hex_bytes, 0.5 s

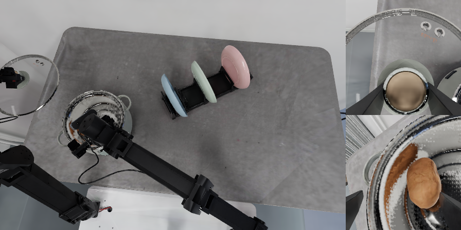R -322 667 138, -75 63 20, 53 40 75, 86. L -520 541 297, 3 89 46, 100 0 -6, 46. Camera 812, -1 95 30, 100 1 0

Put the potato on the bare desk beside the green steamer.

8768D87DF7AB84581F015800800800800800800FE1
